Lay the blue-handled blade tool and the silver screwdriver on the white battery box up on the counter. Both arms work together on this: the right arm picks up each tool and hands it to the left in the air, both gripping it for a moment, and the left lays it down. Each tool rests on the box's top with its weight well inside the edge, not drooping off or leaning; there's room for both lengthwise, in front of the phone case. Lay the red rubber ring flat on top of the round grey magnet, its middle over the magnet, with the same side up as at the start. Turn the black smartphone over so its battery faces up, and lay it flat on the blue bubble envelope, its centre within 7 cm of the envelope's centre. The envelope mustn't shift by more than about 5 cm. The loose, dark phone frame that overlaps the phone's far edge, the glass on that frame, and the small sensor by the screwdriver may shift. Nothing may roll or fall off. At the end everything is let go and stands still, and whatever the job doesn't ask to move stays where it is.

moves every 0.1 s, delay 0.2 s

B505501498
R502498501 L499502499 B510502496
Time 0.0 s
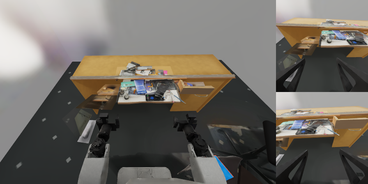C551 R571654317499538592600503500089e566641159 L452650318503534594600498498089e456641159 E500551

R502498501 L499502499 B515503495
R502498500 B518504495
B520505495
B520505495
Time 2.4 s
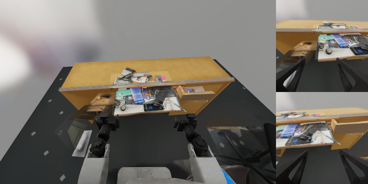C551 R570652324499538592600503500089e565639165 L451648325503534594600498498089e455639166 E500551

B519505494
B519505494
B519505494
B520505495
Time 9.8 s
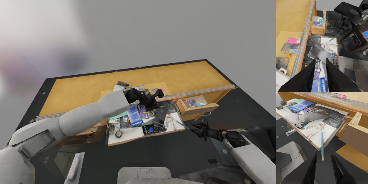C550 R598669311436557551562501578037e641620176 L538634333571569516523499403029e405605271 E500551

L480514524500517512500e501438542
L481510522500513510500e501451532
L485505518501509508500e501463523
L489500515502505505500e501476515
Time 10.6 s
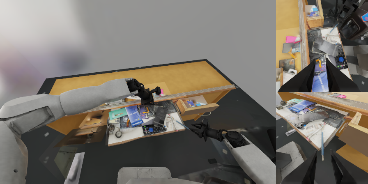C550 R598669311436557551562501578037e641620176 L532638341561579502502501400029e405582287 E500551

L500503498
L500503499
L500502499
L500502499
L500502500
L500502500
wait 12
R499509500500500500485
R499516500500500500485
R499518499500500500491 L500502500
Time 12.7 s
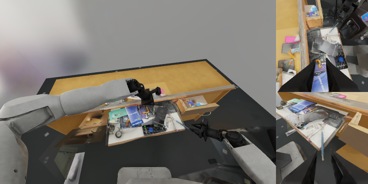C550 R598669311436557551562501578037e641620176 L532638341561579501502500400029e405583287 E500551

R501513499
R501509501
R501509501
R500510501
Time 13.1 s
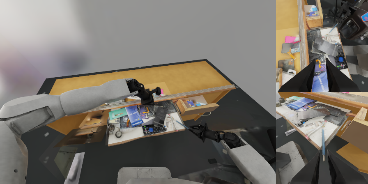C550 R597673311435557551562501578021e639621177 L532638341561579501502500400029e405583287 E500551

R500508500
R500508500
R501508500
R501509500
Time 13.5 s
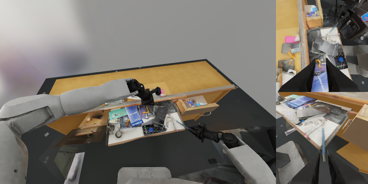C550 R597676311435557551562501578021e639622177 L532638341561579501502500400029e405583287 E500551

R500506500
R500503500
hold
hold
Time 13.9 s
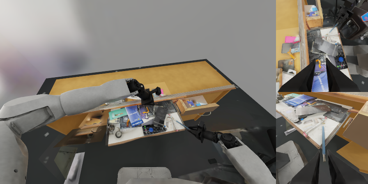C550 R597678311435557551562501578021e638622177 L532638341561579501502500400029e405583287 E500551

R501502500
R501502500
hold
hold
hold
hold
hold
hold
hold
R500502500
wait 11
R500502500500500500494
R500502500500500500494
R500502500500500500489
R500502500500500500491
R500501500500500500493
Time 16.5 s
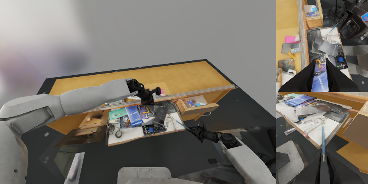C550 R597678311435557551562501578015e638622177 L532638341561579501502500400029e405583287 E500551

R500501500500500500495
R500502500500500500495
R500502500500500500495
R500502500500500500504
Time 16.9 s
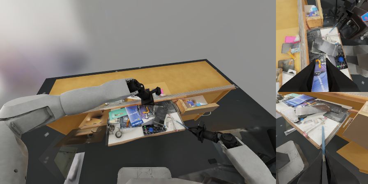C550 R597678311436557551562500578007e638622177 L532638341561579501502500400029e405583287 E500551

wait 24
R501489501
R502477503
R492464508500495500500
R481458513500491500500
R473466518500488500500
R469475522501487500500
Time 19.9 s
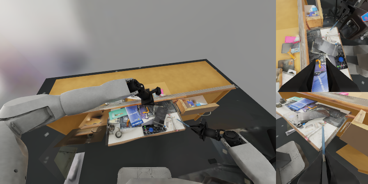C550 R596670312434558548560501580007e641621180 L532638341561579501502500400029e405583287 E500551

R470482522501487500500
R473484522501488500500
R474483523501488500500
R475484523501488500500
